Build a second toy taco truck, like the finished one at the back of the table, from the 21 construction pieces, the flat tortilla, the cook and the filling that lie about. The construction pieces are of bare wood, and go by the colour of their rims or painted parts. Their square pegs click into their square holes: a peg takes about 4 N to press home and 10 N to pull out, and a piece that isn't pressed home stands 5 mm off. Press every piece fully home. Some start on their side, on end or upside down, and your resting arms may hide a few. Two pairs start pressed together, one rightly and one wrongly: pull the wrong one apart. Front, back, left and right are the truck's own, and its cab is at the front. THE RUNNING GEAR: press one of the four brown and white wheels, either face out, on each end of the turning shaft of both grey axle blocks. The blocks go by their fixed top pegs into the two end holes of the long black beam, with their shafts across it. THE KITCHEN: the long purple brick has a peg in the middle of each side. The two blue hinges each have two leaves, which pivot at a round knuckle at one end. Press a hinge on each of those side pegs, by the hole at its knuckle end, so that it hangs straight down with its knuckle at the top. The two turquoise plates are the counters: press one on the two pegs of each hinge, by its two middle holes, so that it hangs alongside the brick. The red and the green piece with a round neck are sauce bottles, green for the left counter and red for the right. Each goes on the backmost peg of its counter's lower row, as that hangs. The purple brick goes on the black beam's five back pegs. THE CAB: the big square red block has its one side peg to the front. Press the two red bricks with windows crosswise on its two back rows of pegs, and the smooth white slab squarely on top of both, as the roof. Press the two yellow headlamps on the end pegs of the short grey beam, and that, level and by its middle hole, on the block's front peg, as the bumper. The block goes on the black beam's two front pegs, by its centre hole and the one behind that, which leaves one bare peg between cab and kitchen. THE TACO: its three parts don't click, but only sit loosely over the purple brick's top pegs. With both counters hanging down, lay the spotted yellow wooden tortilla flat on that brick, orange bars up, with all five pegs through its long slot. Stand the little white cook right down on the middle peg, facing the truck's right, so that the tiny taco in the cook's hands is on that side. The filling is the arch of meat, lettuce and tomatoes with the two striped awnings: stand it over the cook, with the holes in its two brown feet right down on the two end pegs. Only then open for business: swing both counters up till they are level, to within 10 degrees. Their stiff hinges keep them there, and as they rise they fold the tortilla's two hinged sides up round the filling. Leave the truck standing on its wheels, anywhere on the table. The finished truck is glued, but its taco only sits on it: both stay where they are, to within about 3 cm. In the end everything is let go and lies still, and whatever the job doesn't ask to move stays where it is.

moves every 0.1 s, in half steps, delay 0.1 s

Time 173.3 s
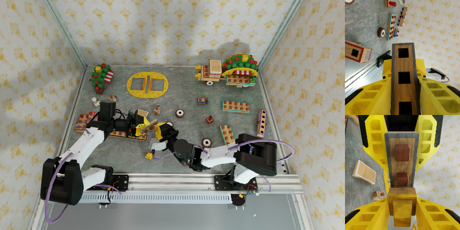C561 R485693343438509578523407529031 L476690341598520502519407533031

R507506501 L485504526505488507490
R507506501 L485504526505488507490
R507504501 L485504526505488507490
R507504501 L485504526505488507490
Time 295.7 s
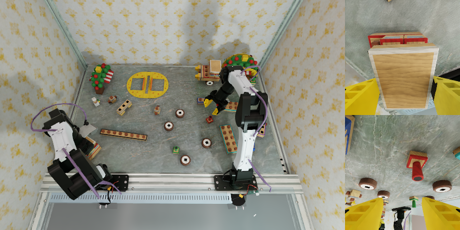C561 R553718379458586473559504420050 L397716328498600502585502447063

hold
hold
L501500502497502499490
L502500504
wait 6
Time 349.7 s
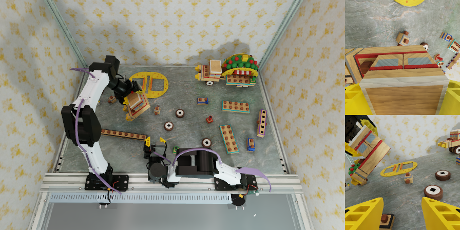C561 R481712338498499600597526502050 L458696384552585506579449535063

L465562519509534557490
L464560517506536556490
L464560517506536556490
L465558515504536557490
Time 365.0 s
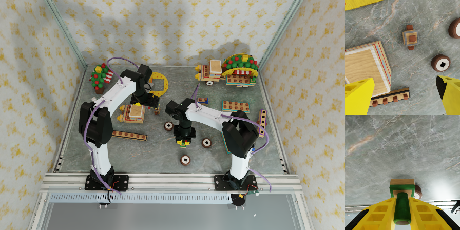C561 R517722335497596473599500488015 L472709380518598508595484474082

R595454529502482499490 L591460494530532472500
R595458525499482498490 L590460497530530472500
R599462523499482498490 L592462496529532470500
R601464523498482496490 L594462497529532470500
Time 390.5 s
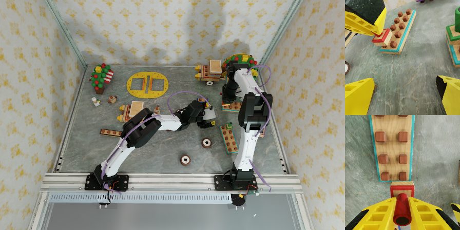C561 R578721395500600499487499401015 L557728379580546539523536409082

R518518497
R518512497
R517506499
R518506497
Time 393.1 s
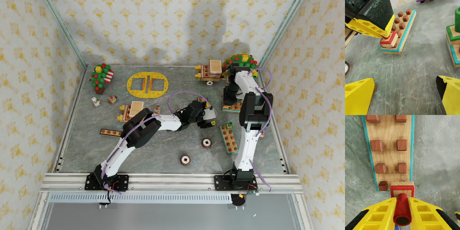C561 R580725394500600499485499401015 L557728379580546539523536409082

R500520496
R499514498
R500512496496500500490
R500512494494500500490
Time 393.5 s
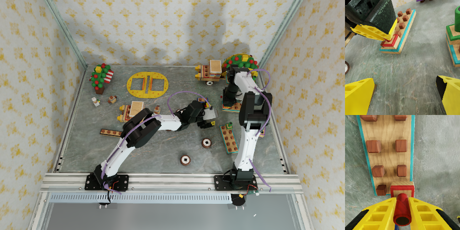C561 R580727394500600497485498401015 L557728379580546538523536409082

R499516492494500500490
R498520490492500501490
R499524487491500499490
R498530486489500500490
R498528486489500500490
R498526486489500500490
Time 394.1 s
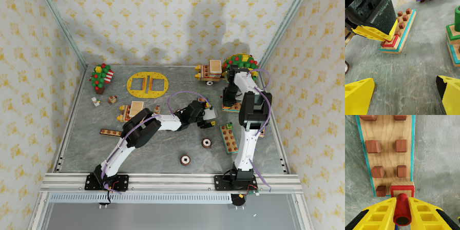C561 R580728394500600497485497401015 L557728379580546538523536409082

R498526486489500500490
R499526487489500500490
R500516489494500500490
R500508494
R500508494
R500508494
R500508494
R500508494
R500508494
R500508494
R500508494
R500508494
R500508494
R500508494
R500508494
R500508494
R500508494
R498520486496500502490
R500534478
R498546470491500504490
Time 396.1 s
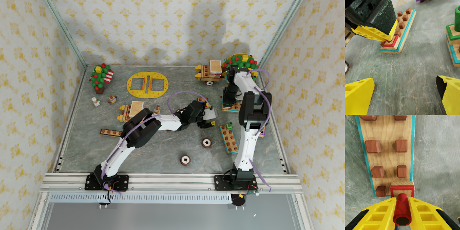C561 R580728394500600497485497401015 L557728379580546538523536409082

R500556465486500502490
R499554466486500502490
R499554466488500503490
R499552468487502505490
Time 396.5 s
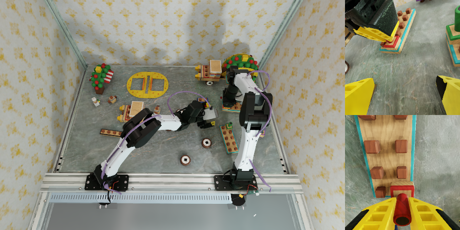C561 R580729394500600500486500401015 L557728379580546538523536409082

R500550470482502508490
R500552470476500506490
R499554468471500504490
R499554466474500500490
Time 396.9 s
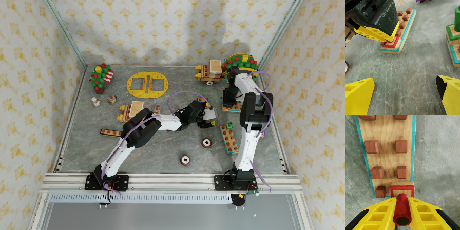C561 R580729394500600500485500401015 L557728379580546538523536409082

R499554466477500497490
R498554464483500496490
R498554464488500497490
R499536477493500499490
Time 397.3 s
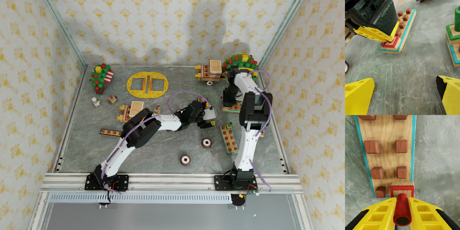C561 R580729394500600499485499401015 L557728379580546538523536409082

R501518487494500500490
R501510491494500500490
R500498496498500501490
R500500496
R500500494
R500500494
R500500494
R500500496
R500500494
R500500496
R500500496
R500500496
R500500496
R500500496
R500500496
R500500496
R500500496498500501520
R498500496498500501520
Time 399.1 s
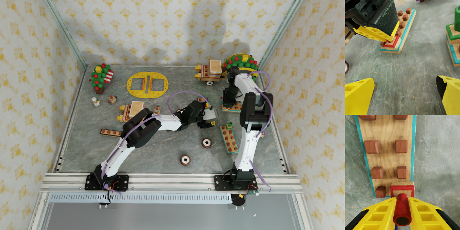C561 R580729394500600500485500401017 L557728379580546538523536409082

R498500496498500501517
R498490501
R498490501
R498490501
R498468501 L491470499487488501475
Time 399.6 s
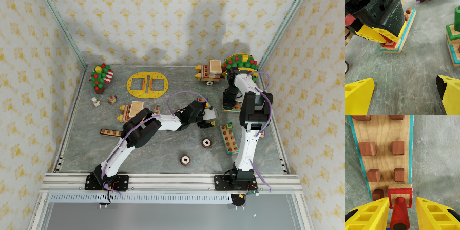C561 R580730393500600498485498401034 L557728379580546538523536409082

R498446501 L481440497477476501475
R498424501 L461416495468466501487
R498408510506500500500 L449402493464460498500
R498424510509500501500 L434420489461458499500
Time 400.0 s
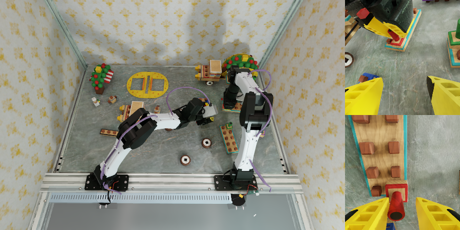C561 R580726392500600496485496401034 L554720378576551541531528409058

R499446507507500501500 L420454486456456503500
R499464503507500501500 L434496487464466507500
R498466510509500501500 L427508487462466507500
R499466513511500500500 L421506488461462506500
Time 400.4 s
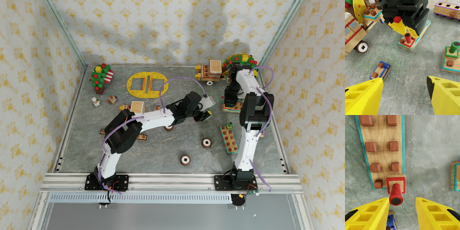C561 R580722392500600494485494401034 L545708376569556546547513413058

R499466513511500500500 L433500491469468504500
R499468513511500500500 L427482496472464501500
R498474512511500500500 L417480498471460499500
R499478509509500501500 L426492501475466502500
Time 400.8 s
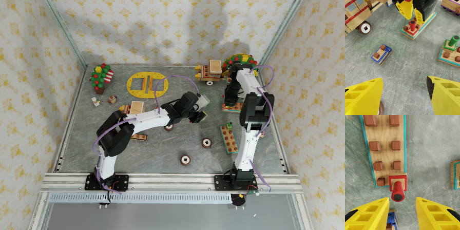C561 R580720392500600496485496401034 L537706373562564546558502419058

R499488507506500500500 L420492501472462501500
R498496505 L415494499470458500500
R499502503 L425502497475464502500
R499504503 L418498496472462501500
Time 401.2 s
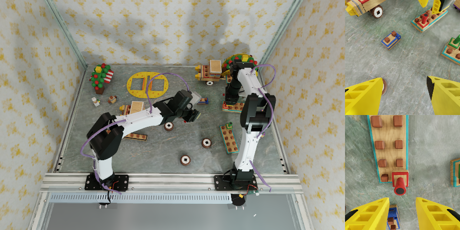C561 R580717393500600499485498401034 L526703372555569547570492429058

R497504503 L413498495471458499500
R499504503 L427504496475466502500
R499504503 L420502495475462502500
R499504503 L414502491472458501500
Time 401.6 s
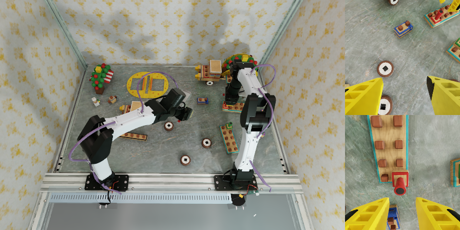C561 R580717393500600499485498401034 L516701370549573548580484442058

R499504503 L425506493477464501500
R499504503 L416504492475460502500
R499504503 L411506490472458501500
R499504503 L424512491477464503500
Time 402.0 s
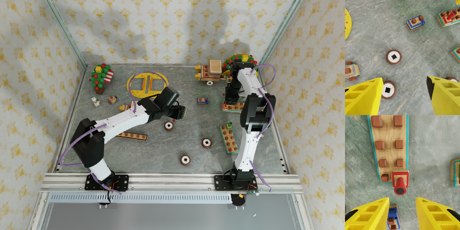C561 R580717393500600499485499401034 L507699369542578547588478458058

L417510489475460502500
L414510486472458501500
L425512488477464503500
L418512487475462502500
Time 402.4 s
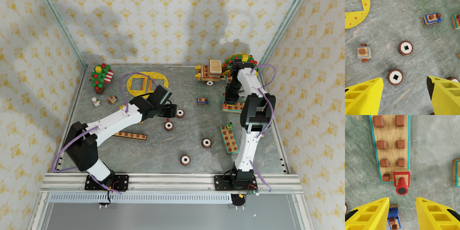C561 R580717393500600500485500401034 L496698368535582546593473476058

L414512482472458501500
L427514485477466501500
L421514482475462502500
L416516477472460501500
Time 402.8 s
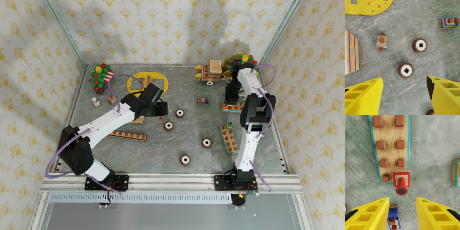C561 R580718393500600499485499401034 L486698367528585544595471495058

L431516479477466501500
L424516475474462500500
L421518473471460499500
L433518476476468499500
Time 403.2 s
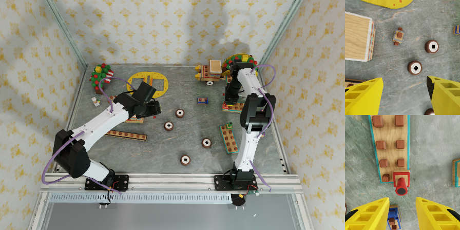C561 R580718393500600499485499401034 L476698366522588542594470514058

L426520473473464498500
L424520469471460497500
L408522467468452496500
L403524465466450497500
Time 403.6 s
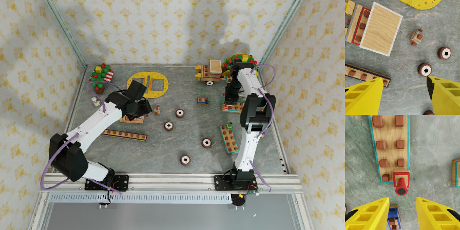C561 R580718393500600499485499401034 L464698365515591538589471535058

L403526461465450495500
L407528459465450495500
L408532457465450495500
L410532458465450495500
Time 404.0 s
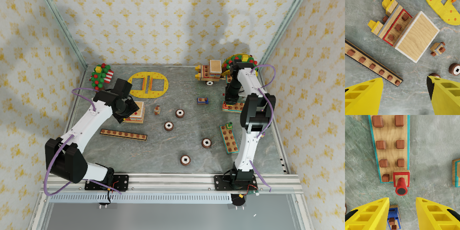C561 R580718393500600499485499401034 L449700364508594532576473559058

L412534457465450495500
L414536456465448495500
L418544454465450493500
L420550456465450493500
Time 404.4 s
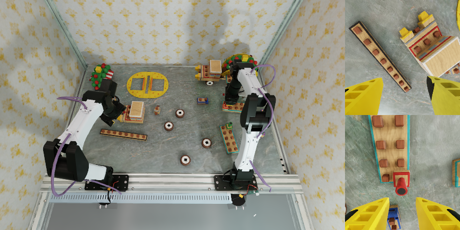C561 R580718393500600499485499401034 L434703361503597524557479580058

L427560457463450494500
L438566461463452494500
L459556465467464494500
L473554468472468495500
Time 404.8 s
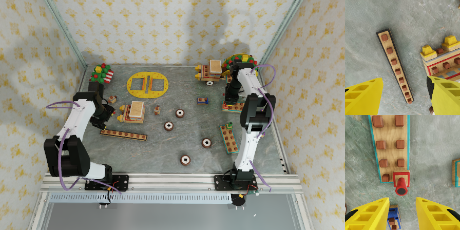C561 R580718393500600499485499401034 L422710359500599514535487593058

L485552474476472495500
L485556476476472495500
L487552484479474496500
L488542488483476496500
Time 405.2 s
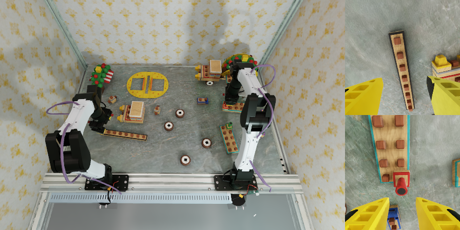C561 R580718393500600499485499401034 L419716356500600506523494597058

L492536491488482497500
L495536489488488497500
L498536490488492497500
L500538489488494497500
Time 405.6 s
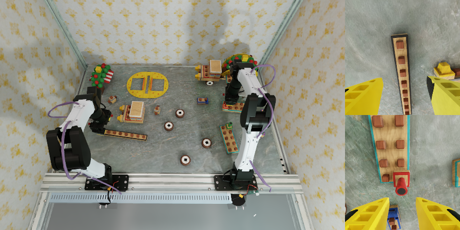C561 R580718393500600499485499401034 L418719356500600505517495598058

L500536489490494496500
L499530487490494496500
L500524489490494496500
L499520487488494497500
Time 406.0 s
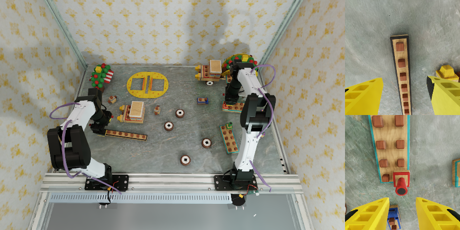C561 R580718393500600499485499401034 L418722356500600505517495598058

L499520487488494497500
L500520485488494497500
L500520485487494495500
L501516487488496497500
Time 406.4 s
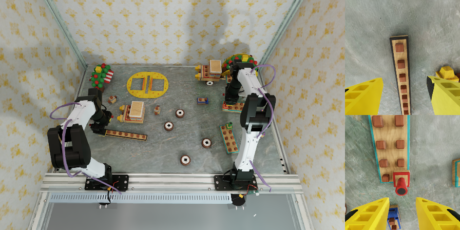C561 R580718393500600499485499401034 L418722356500600504516496599058

L502508488492496497500
L502502490
L503498492
L501498491
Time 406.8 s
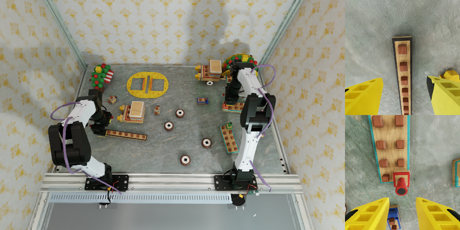C561 R580718393500600499485499401034 L417724356501600501514499599058

L501498491
L501498493
L501498493
L500498496
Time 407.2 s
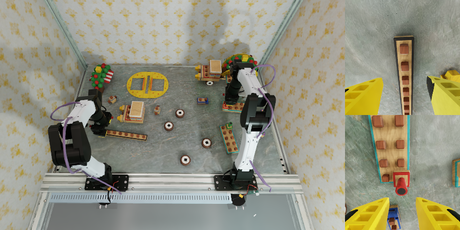C561 R580718393500600499485499401034 L418724355501600500514500599058

hold
hold
hold
hold
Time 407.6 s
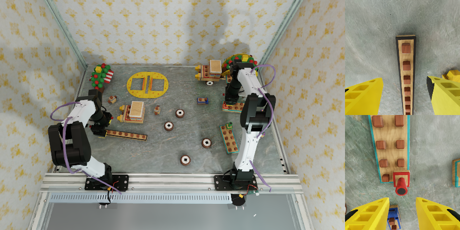C561 R580718393500600499485499401034 L418724355501600499514500599058

L502520504
L502536506
L501546508
L501542519
L500536526507502501500
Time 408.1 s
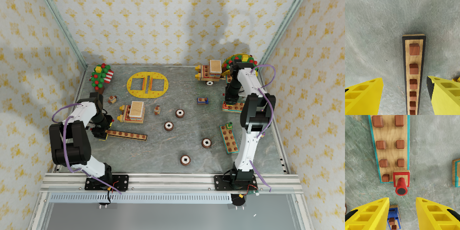C561 R580718393500600499485499401034 L418728352502600496514504599058

L499532529510502502500
L500530526510502502500
L501528523509502501500
L501526523507502501500
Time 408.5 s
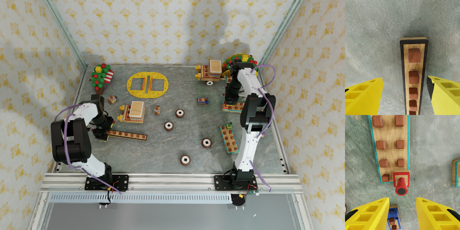C561 R580718393500600499485499401034 L418732352502600496514503599058

L501526523507502501500
L500526522507502501500
L501522519507502501500
L500516520507502501500
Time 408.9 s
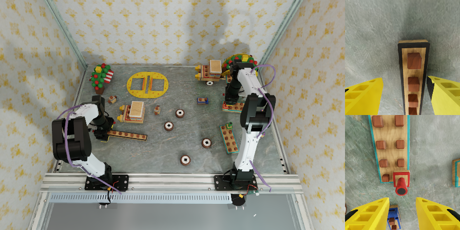C561 R580718393500600499485499401034 L418735353502600497514503599058

L500512520507502501500
L501510519507502501500
L501510519505502502500
L501510517
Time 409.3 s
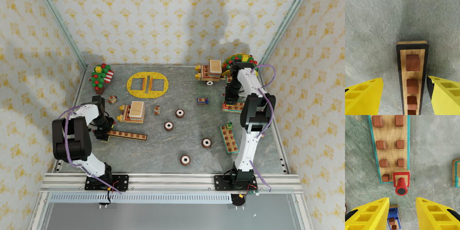C561 R580718393500600499485499401034 L418735353502600498514502599058

L500508515
L500504511
L501500508
hold
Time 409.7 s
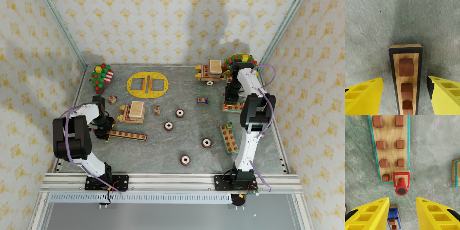C561 R580718393500600499485499401034 L418736355501600499514500599058

hold
L502500499500500500460
L502500499500500500460
L500500500500500500462
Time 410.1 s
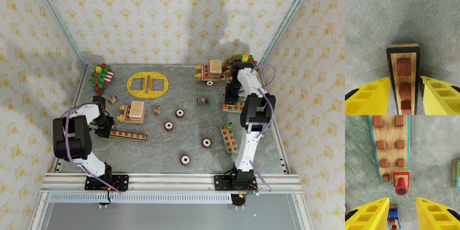C561 R580718393500600499485499401034 L418737355501600500514500599035

L499500498500500500470
L499500498500500500470
L499500498500500500470
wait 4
L499482498
L500466500
L500448500
L500432500
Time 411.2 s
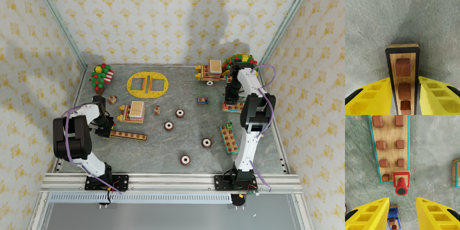C561 R580718393500600499485499401034 L418736355502600499514501599031

L501400482
L504376457
L535368448
L564370451
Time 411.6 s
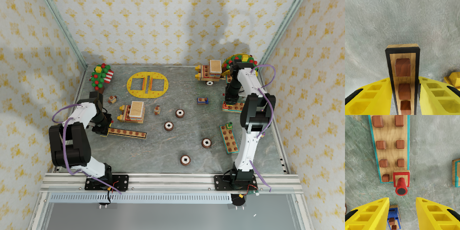C561 R580718393500600499485499401034 L418724354501600503514497599031

L583402469491502499490
L583430480489498500490
L576446490489492500490
L548462491492490501490
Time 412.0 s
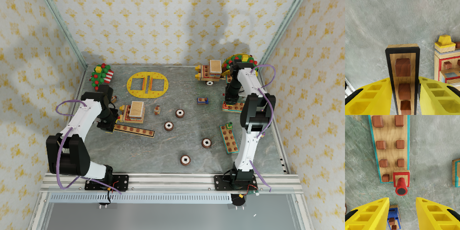C561 R580718393500600499485499401034 L432710352502600503519496598031

L548472501492490501490
L555478507494492500490
L574474521494494502490
L554478514496496502490
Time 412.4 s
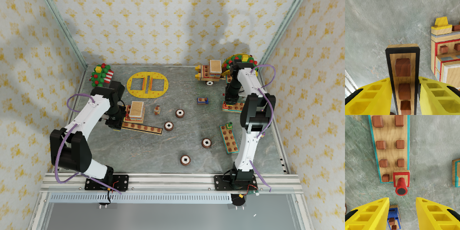C561 R580718393500600499485499401034 L442708354501600501518499598031

L551480518496494502490
L553484519496492502490
L570484531496494502490
L552486519
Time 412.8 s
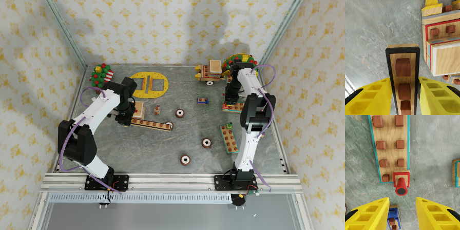C561 R580718393500600499485499401034 L452707359501600501518499598031

L548490521
L551492524
L568494537499498503490
L551494524
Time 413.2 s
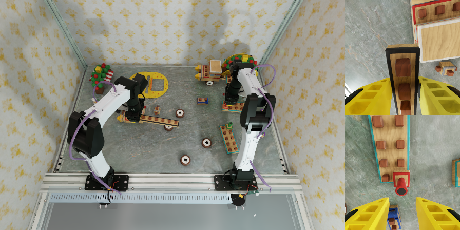C561 R580718393500600499485499401034 L462707364501600501518499598031

L545496524
L546498533
L561502546
L544504527
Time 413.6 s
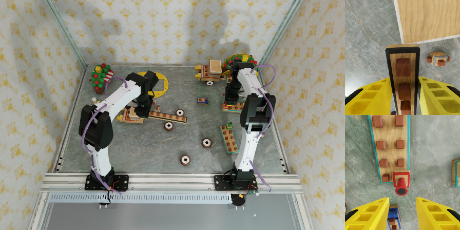C561 R580718393500600499485499401034 L472708370502600502518498598031

L539506525495498504490
L537508532495498504490
L553512549
L536512528495500504490
